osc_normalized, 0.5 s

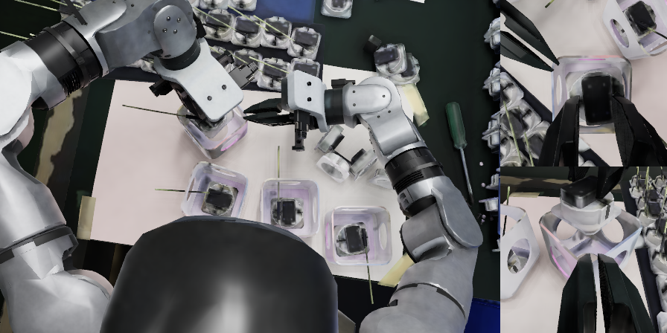R 274 19 81, -11 94 -31, 99 12 0, 4. L 263 73 119, -26 -27 -93, -73 68 1, 22. Camera 86 -4 703, 18 2 -98, 13 -99 0

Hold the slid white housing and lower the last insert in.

[0.000, 0.000, 0.000, 0.000, 0.000, 0.000, 0.92, 0.004, -0.023, -0.273, -0.006, 0.003, -0.010, 1.00]
